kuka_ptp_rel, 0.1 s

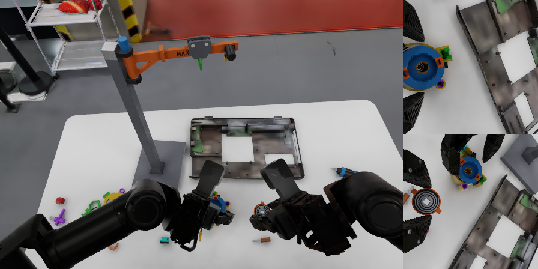R joints -36 -51 41 -123 -110 66 -57, 390 -122 126, 40 26 -88, 54 -84 0, 44. L joints -48 31 -66 -104 102 49 61, 433 6 51, 42 -21 -88, -46 -89 0, 76. Camera 144 -2 845, 56 5 -82, 1 -100 -5

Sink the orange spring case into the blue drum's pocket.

R: GRIP(0.0)
L: PTP_REL {A1 -0.07, A2 -0.31, A3 -0.06, A4 0.53, A5 -0.28, A6 0.07, A7 -0.29}
L: GRIP(76.3)
